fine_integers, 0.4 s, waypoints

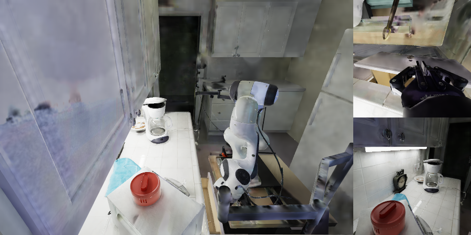R 182 227 109, 13 -23 -96, 2 97 -23, 16. Camera 454 827 999, -3 -89 -45, -100 4 0
18156,22738,10874,22,29919,-3516,1561

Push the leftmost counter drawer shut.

23740,23501,8093,-60,27479,-2826,1587
